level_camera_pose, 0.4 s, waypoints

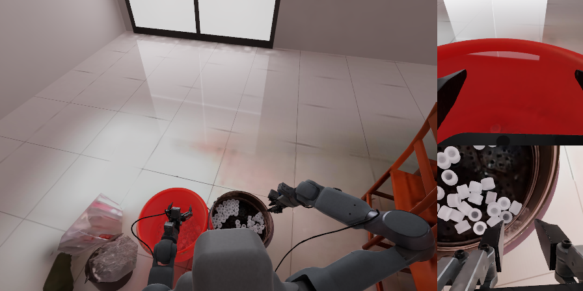R 247 1098 568, -37 90 23, 41 -6 91, 33. L -217 1144 624, 10 29 95, 99 2 -11, 101. Camera 1503, -1 74 68, 100 1 0
R562774392463590523541494591033 L446786406510529595599502489101

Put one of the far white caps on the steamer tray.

R551785387492599510528493596032
